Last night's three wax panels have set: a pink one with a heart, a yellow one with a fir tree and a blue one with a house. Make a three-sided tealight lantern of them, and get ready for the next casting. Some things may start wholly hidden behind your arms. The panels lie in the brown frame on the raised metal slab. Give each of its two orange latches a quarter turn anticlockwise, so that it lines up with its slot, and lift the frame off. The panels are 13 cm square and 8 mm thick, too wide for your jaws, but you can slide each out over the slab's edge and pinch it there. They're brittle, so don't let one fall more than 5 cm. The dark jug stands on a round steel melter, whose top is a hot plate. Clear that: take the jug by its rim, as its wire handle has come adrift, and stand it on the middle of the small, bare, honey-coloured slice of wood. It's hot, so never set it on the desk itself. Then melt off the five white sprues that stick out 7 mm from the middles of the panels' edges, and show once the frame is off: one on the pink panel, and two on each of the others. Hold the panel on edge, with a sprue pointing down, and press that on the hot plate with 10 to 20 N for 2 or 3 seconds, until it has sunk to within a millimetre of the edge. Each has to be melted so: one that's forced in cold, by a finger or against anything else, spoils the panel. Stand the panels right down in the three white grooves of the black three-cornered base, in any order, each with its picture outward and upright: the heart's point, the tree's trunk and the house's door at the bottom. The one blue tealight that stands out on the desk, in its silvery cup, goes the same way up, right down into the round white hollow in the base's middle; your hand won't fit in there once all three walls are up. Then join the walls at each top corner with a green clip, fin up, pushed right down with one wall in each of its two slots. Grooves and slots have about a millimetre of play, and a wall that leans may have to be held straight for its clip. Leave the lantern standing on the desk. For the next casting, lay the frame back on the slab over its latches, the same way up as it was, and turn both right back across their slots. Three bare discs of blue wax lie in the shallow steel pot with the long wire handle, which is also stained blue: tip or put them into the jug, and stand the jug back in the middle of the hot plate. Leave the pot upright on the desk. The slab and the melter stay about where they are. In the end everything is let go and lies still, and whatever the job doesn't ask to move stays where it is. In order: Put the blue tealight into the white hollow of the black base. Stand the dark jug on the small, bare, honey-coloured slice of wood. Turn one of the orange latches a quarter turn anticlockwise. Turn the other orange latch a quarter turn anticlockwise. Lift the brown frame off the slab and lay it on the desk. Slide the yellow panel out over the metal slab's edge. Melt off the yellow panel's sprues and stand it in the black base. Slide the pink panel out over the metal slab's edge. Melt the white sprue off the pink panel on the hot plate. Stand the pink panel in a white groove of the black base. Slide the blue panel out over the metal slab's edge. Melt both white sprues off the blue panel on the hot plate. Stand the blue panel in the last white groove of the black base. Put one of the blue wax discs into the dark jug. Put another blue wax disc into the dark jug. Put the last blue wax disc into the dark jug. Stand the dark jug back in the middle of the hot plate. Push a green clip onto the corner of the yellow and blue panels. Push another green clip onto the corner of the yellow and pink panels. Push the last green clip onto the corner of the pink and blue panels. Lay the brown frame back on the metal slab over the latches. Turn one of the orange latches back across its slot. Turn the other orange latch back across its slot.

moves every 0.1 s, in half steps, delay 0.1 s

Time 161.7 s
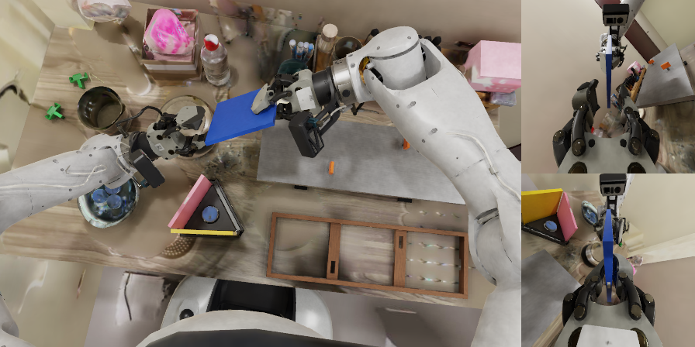C580 R495659306409537483461429559009e585618246 L475666301590462519542570442034e388629250

R492526471518480478492 L482512501e492516481
R483536454531470468492
R481544444539464460492
R480548439540460456492
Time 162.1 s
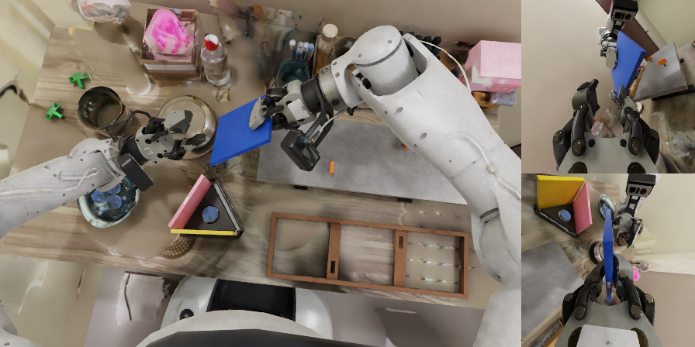C580 R494666300420556478440430540009e584614247 L471668301590462520542570442034e387630247

R480548439540460456492
R478548439540460456492
R480550437540458456492 Le496510489
R480550439540458456492 Le495510487
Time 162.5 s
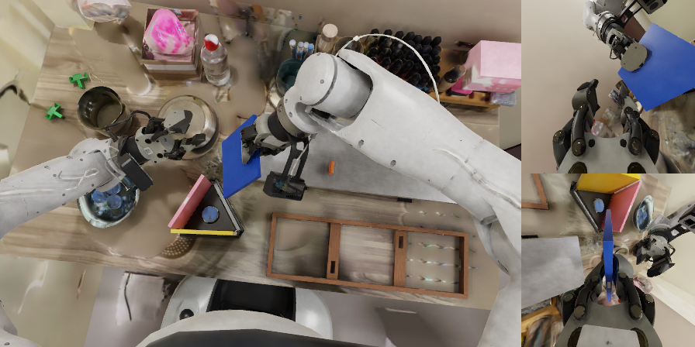C580 R491677288449584480414448502009e580605249 L471669301591463520541570442034e387631247

R480550439540458456492
R480548439539460456492
R478548439539460458492
R472548448529468468492
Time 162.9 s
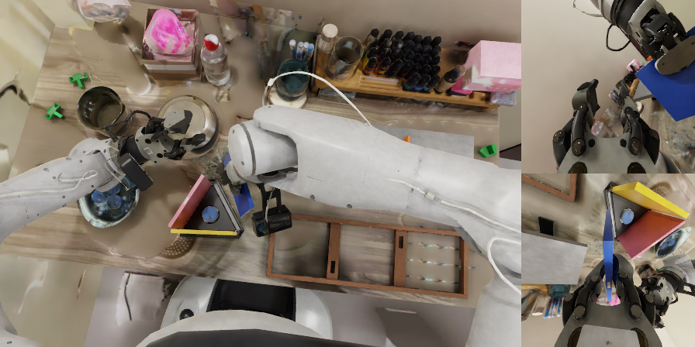C580 R488688277482598497407482467009e569598252 L471669301591462520542570442034e386632245

R467550455518476478492
R466550472510488490492e434506504
R467548474503494495492e445512502 Le498510490
R482526491 Le498510490
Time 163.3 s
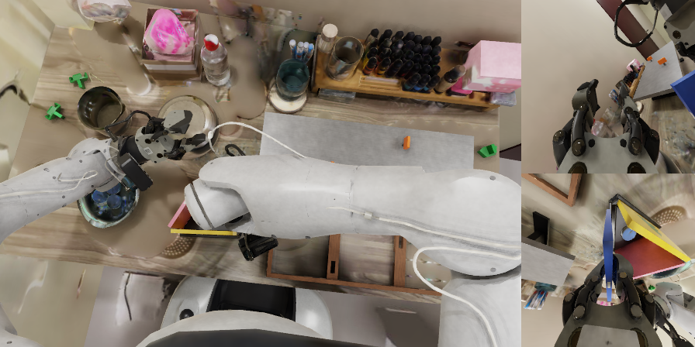C580 R482698269495600506411499454009e555597254 L471669301591463520541570442034e386632245

R491510498
hold
hold
hold
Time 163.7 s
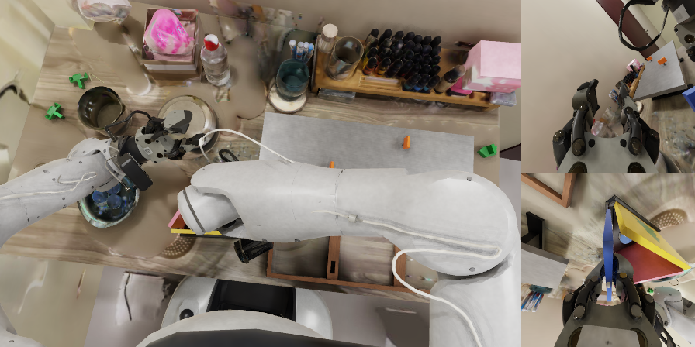C580 R481700268496600507412500453009e552598254 L471669301591463520542570442034e386633244

hold
R498502500
R496504499
R493506497
R493506497502500502492
R496504499
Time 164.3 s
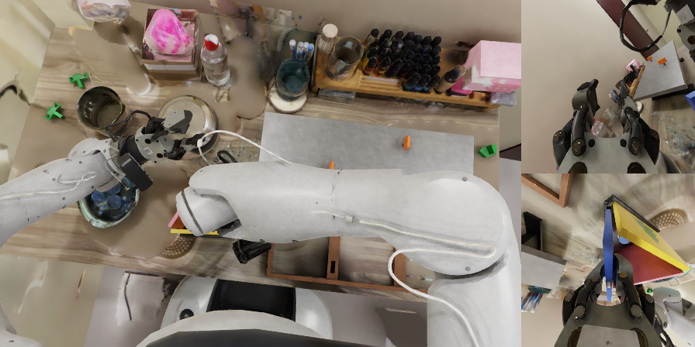C580 R480701268496600508412500453009e551599254 L471669301591463520542570442034e386633244

R499502496e492488500
R500508500e487488498
R503514504
R504510499
